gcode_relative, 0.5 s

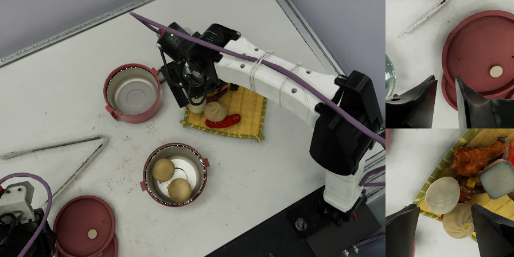R 397 -153 75, 25 -2 -97, -2 -100 2, 67. L 263 300 81, 40 -13 -90, -30 -96 1, 24. Camera 158 2 775, 23 -14 -96, -48 -88 1

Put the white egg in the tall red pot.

T1 G91 G1 X0.0 Y-0.3 Z-15.3 A0.3 B0.0 C0.1 S65.8
T2 G91 G1 X0.0 Y0.0 Z0.0 A0.0 B0.0 C0.0 S23.5
